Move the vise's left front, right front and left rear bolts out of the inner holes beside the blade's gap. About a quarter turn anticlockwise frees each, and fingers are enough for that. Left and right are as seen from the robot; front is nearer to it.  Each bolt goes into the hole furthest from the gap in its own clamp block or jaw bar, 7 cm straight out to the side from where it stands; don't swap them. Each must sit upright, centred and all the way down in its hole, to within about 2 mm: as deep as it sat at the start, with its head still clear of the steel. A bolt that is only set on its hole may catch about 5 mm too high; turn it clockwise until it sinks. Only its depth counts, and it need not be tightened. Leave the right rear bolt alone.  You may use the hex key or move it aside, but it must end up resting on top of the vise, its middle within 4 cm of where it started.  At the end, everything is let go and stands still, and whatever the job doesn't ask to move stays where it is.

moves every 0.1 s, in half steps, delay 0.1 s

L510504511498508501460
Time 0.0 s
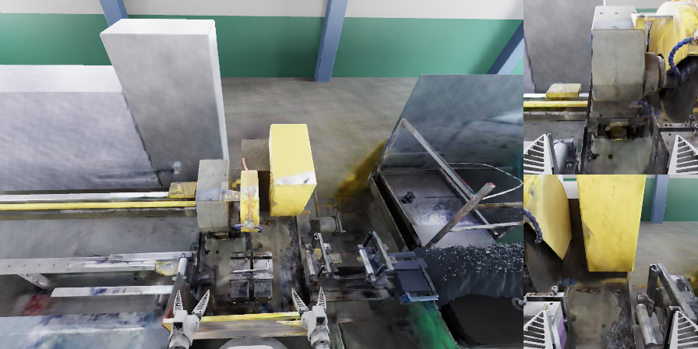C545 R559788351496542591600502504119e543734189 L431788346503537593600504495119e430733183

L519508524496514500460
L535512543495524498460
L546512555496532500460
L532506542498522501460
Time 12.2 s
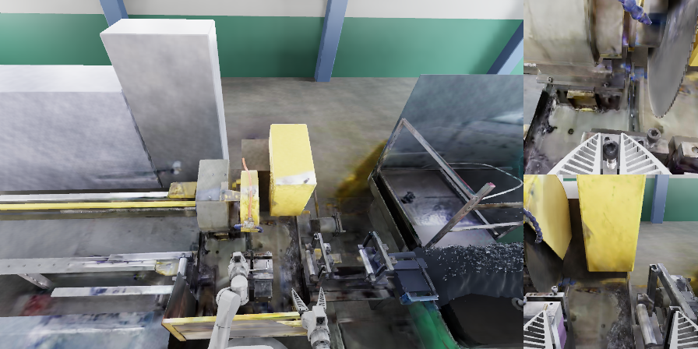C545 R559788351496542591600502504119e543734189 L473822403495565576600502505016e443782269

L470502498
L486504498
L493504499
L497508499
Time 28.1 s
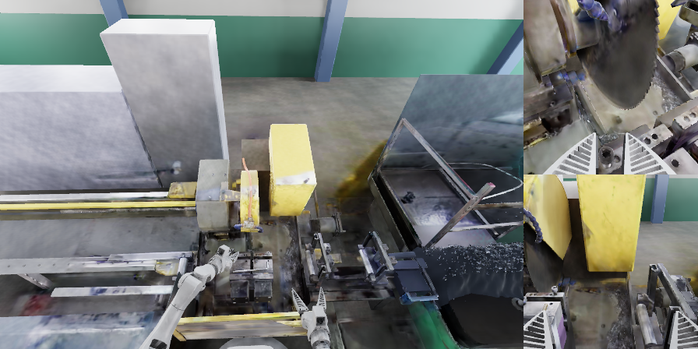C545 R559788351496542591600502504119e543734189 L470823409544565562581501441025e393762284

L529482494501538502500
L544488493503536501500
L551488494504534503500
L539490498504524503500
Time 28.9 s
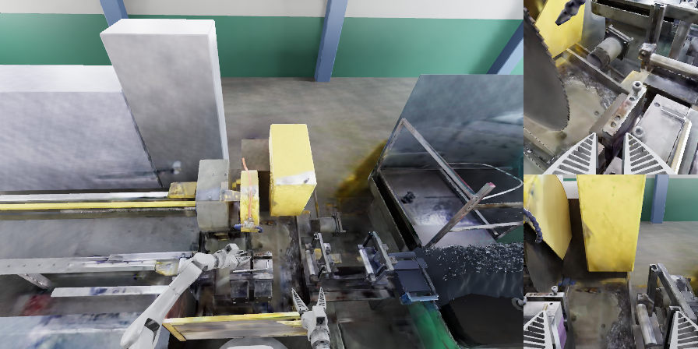C545 R559788351496542591600502504119e543734189 L489821401566566537548501412025e389749299

L555492493502532499500
L539490498502524499500
L528494506504524500500
L530508498503534501500
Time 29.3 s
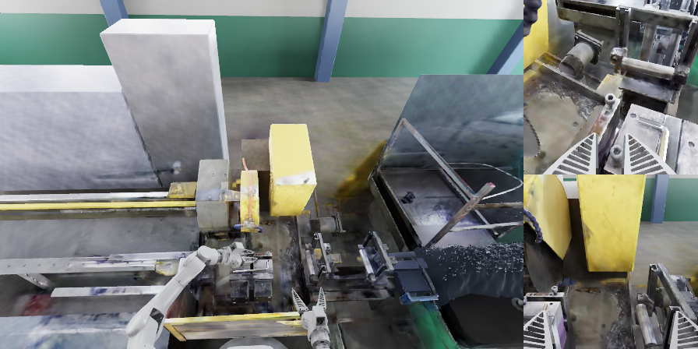C545 R559788351496542591600502504119e543734189 L497822398572565523530501405025e392746307

L518500504503524501500
L506502512504516500500
L504518503502518499500
L504520503500518500500
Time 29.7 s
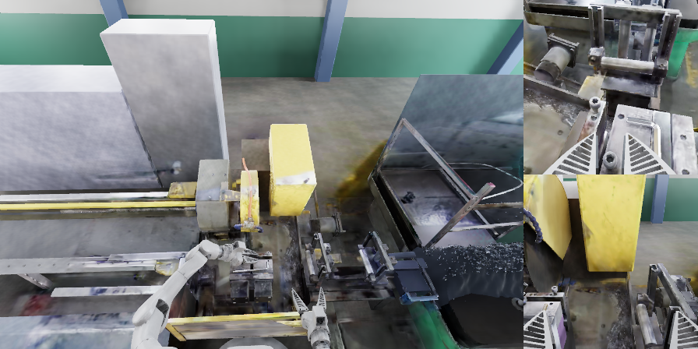C545 R559788351496542591600502504119e543734189 L499825398575565512514501401025e397743313

L503512505502514499500
L503510505503508501500
L503510501
L502510499500504500500
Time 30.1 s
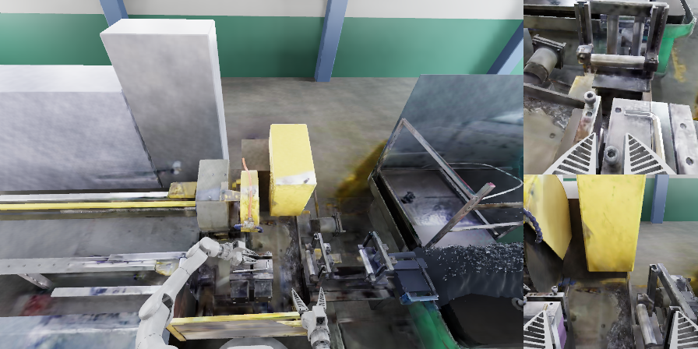C545 R559788351496542591600502504119e543734189 L499827399576565508509502400025e401742317

L500512500500506500500
L500510500
L503506501
L502508499
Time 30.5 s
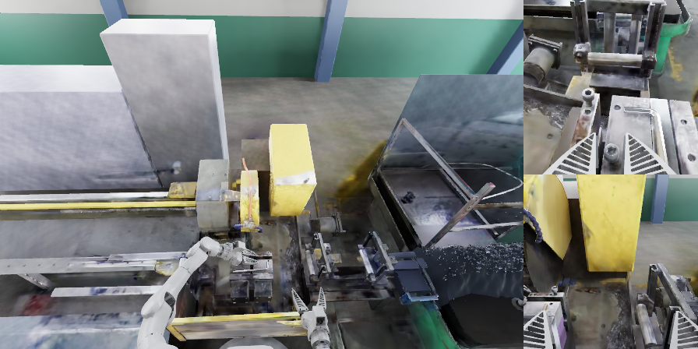C545 R559788351496542591600502504119e543734189 L499829399576565506507501400025e402742318

L502506499
hold
hold
hold
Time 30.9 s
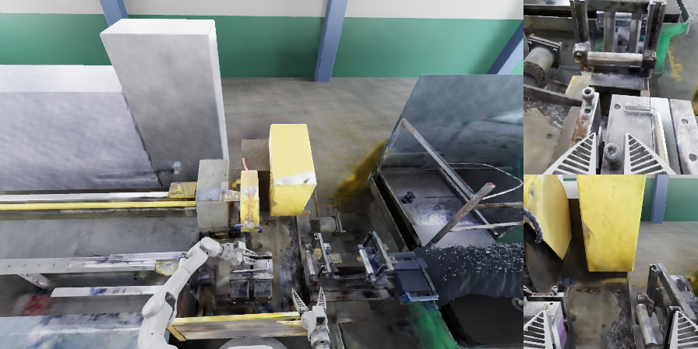C545 R559788351496542591600502504119e543734189 L499830399576565506506502400025e402742318

L499502498501502502495
L501500497500500500495
L499500498500498500491
L500500500500498500491
L498502501500490500492
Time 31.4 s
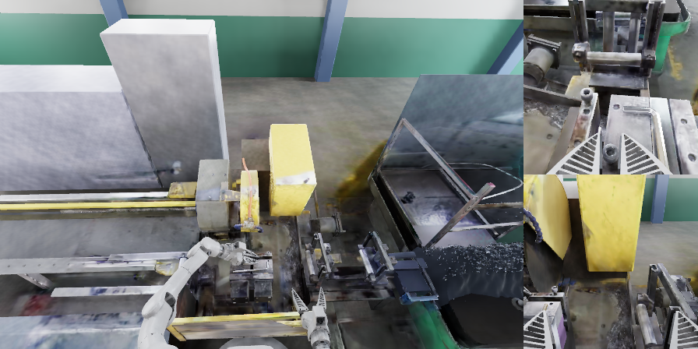C545 R559788351496542591600502504119e543734189 L499830399576565506506502400016e401743317

L498502501500482500493
L497502499500470500495
L498502501497462499495
L497502499497460499506
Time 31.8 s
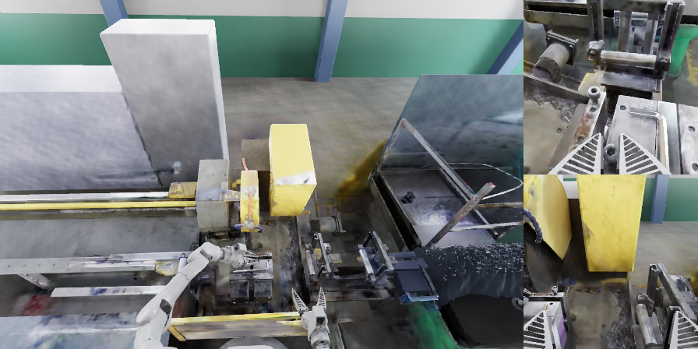C545 R559788351496542591600502504119e543734189 L500830399573565520524502403015e397747310

L497502499500460500500
L497502499500460500500
L498502496500460500500
L499502498500458500500
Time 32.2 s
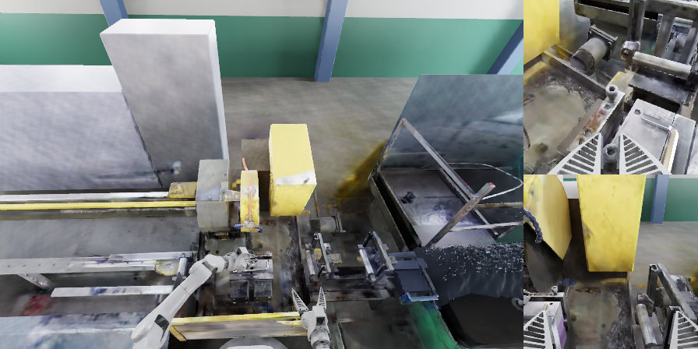C545 R559788351496542591600502504119e543734189 L500829400565565539550502414015e396756300

L499502498500458500500
L498502496500460500500
L498502496500460500500
L499502498500458500500
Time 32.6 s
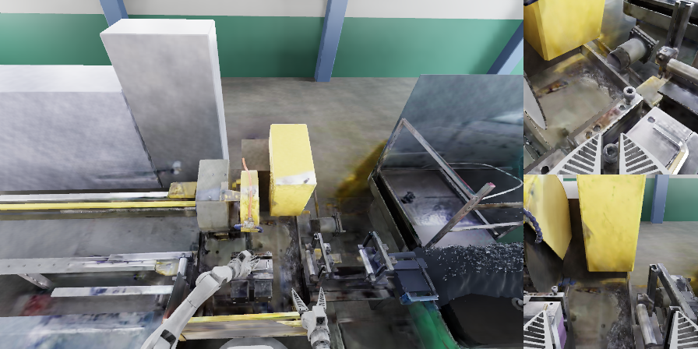C545 R559788351496542591600502504119e543734189 L501829401551565556573502431015e404767290

L499502498500458500500
L501500497499458498500
L498500496499460498500
L498500496499460498500
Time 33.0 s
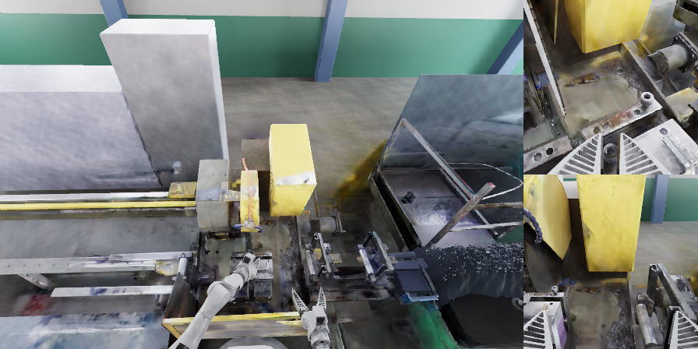C545 R559788351496542591600502504119e543734189 L501829402533565569589502455015e421777282

L498498496499458498500
L501500497499458498500
L501500497500458500500
L501498497500462500500
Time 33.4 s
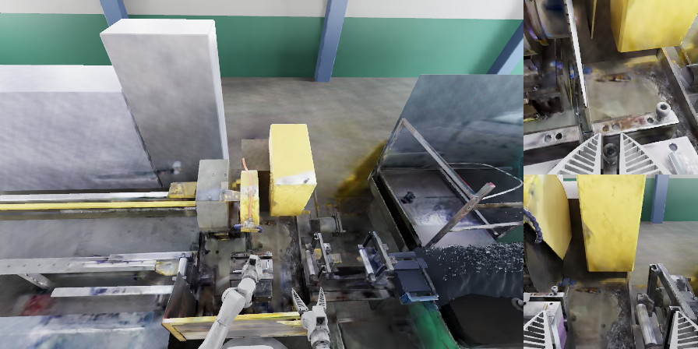C545 R559788351496542591600502504119e543734189 L500829403512565575598503482015e439781276

L501496497499466498500
L501492497499476498500
L501488497499486498500
L502482499499494498500
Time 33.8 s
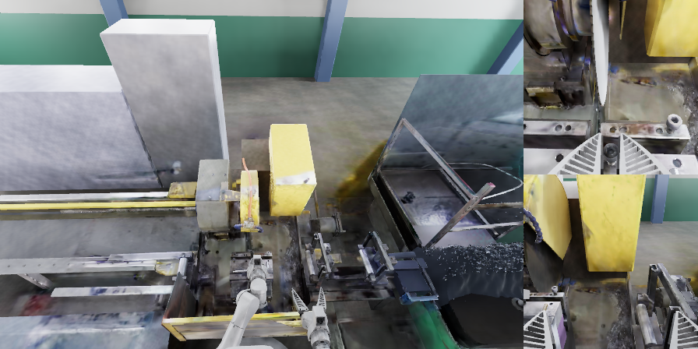C545 R559788351496542591600502504119e543734189 L500827403499565576600502500015e451781274

L502478499
L502476499
L502476499
L499486498
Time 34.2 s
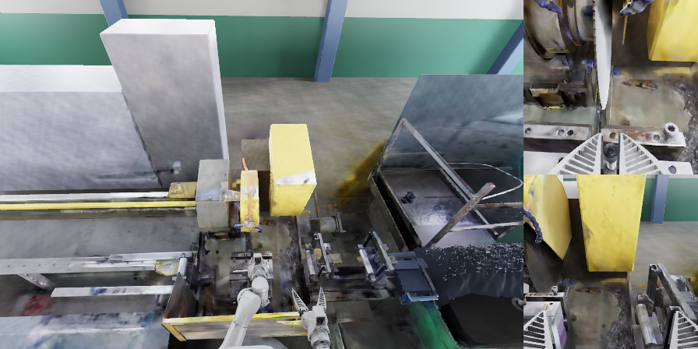C545 R559788351496542591600502504119e543734189 L500823403498565576600502501015e453780274

L499496498
hold
hold
L513500500
L527498500498504501500
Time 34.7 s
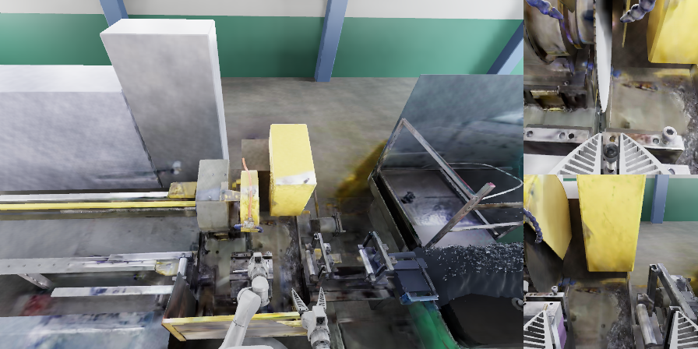C545 R559788351496542591600502504119e543734189 L501822403498565576600502501015e454780275

L553498502500506500500
L566500502500508500500
L544498502
L532496506501502502500
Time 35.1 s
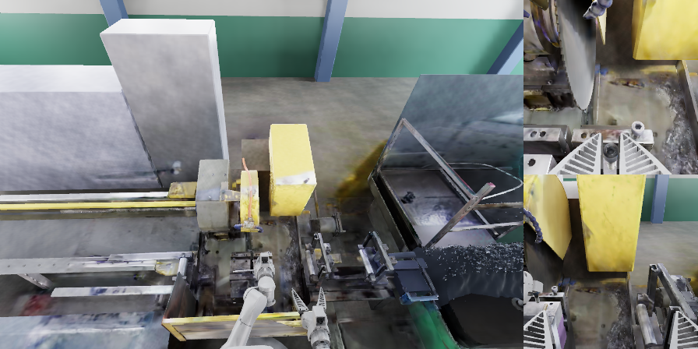C545 R559788351496542591600502504119e543734189 L511823403502565576600501496015e457778278

L537500506501504502500
L531500504
L517500503
L513502503
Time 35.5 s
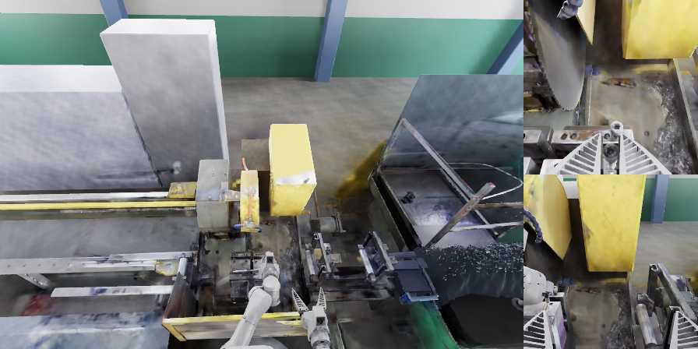C545 R559788351496542591600502504119e543734189 L517823403503565576600502494015e459777279

L506506504
L502510504
L501514502
L500518500
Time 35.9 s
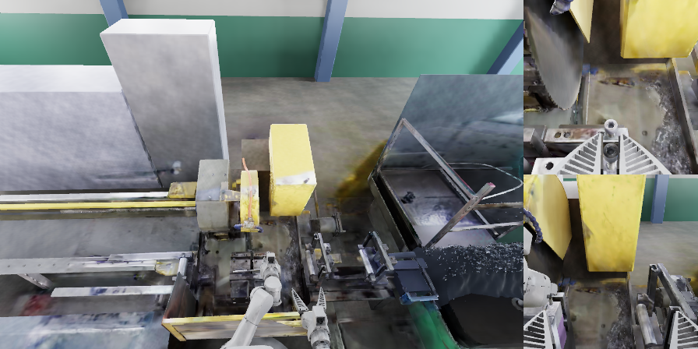C545 R559788351496542591600502504119e543734189 L518825404503565576600502494015e459777280

L500514500
L502514499500504500500
L502512499
L501512497500504500500
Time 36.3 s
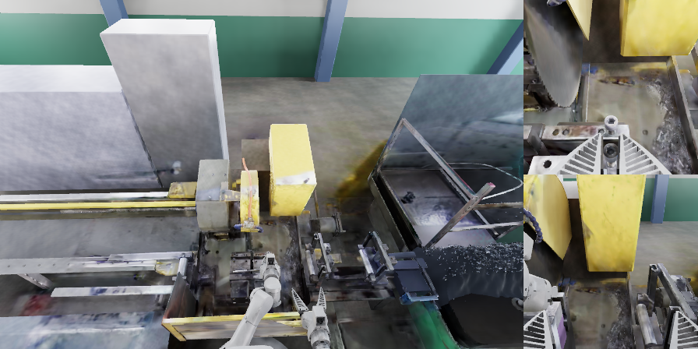C545 R559788351496542591600502504119e543734189 L518827404504565576600502493015e458777280

L502510499
L502510499500514500500
L504510498500524500500
L503508496500532500500
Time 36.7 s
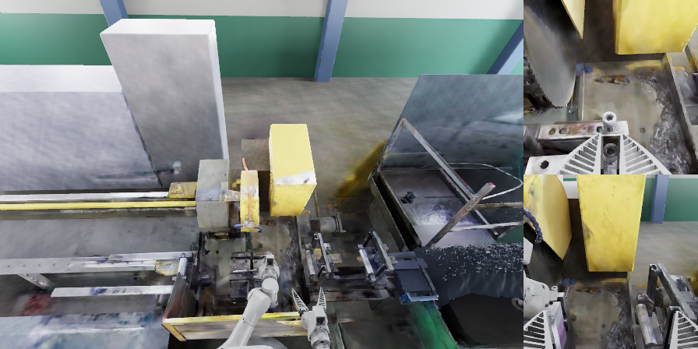C545 R559788351496542591600502504119e543734189 L518829404510565575599502485015e452778280

L503506496500536500500
L501504497500538500500
L501504497498540501500
L501504497498536501500
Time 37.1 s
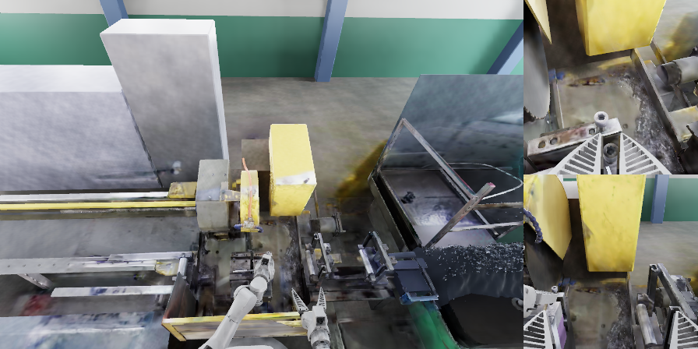C545 R559788351496542591600502504119e543734189 L518829403529565571592502460015e438779284

L499502498500532500500
L499502498500522500514
L499502498498512501512
L499500498498506501508
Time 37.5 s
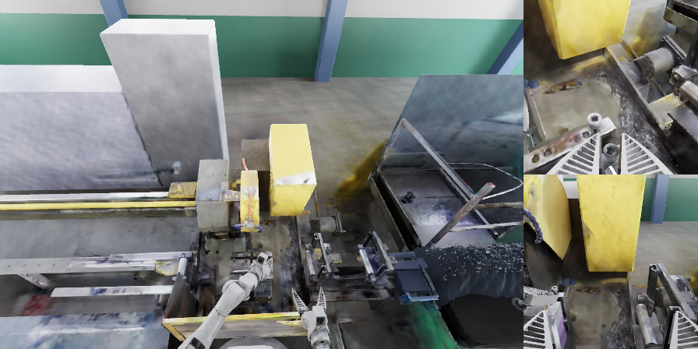C545 R559788351496542591600502504119e543734189 L518829402540565565584502446025e427776289

Le487494509
hold
hold
hold
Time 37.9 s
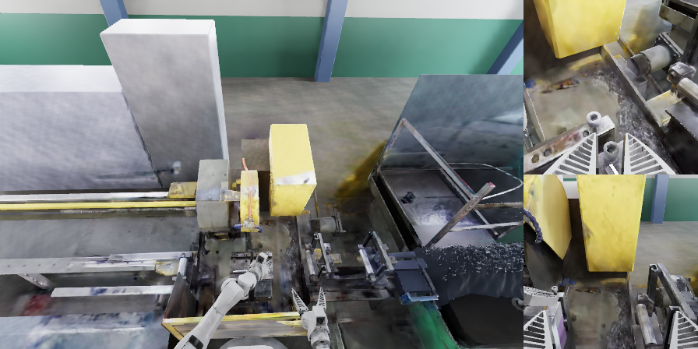C545 R559788351496542591600502504119e543734189 L518830402540565564584502445025e425776291

hold
L502490499
L502480499
L494466492502496499500
